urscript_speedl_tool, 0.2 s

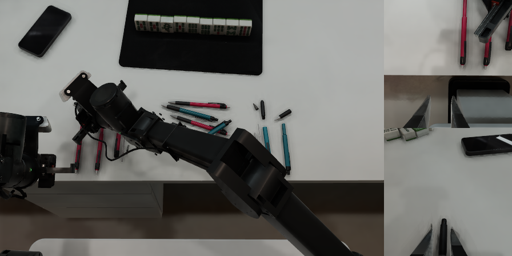R -254 820 387, -72 51 47, 56 1 83, 20. L -295 744 204, 0 97 26, 100 0 0, 22. Camera 850, 0 93 37, 100 0 0

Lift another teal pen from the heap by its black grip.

speedl(in_tool([-0.003, 0.000, 0.001, 0.02, 0.00, 0.02]), a=5) # right
rq_move(193) # right
speedl(in_tool([0.000, 0.000, 0.000, 0.00, -0.01, 0.00]), a=5) # left
rq_move(187) # left
